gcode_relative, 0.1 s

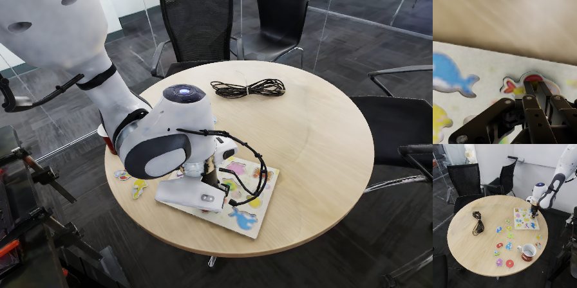R 487 -201 23, -5 -2 -100, -57 82 1, 12. Camera 341 -493 589, 39 56 -73, 75 -65 -9

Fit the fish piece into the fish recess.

G91 G1 X-0.8 Y0.0 Z-0.4 A0.2 B-0.4 C0.1 S0.1
